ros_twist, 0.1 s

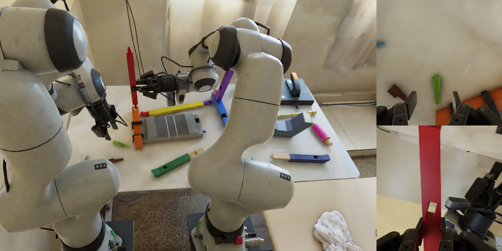R 569 66 191, -8 100 0, -97 -7 -25, 26. L 421 165 70, -9 -22 -97, 93 -38 0, 58. Camera -317 -1 922, 66 -13 -74, -12 -99 7

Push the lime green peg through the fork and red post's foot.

right_twist: {linear: {x: 0.000, y: 0.000, z: 0.000}, angular: {x: 0.00, y: 0.00, z: 0.00}}
right_gripper: {position: 0.000}
left_twist: {linear: {x: -0.011, y: -0.014, z: -0.062}, angular: {x: 0.00, y: 0.00, z: 0.00}}
left_gripper: {position: 0.058}
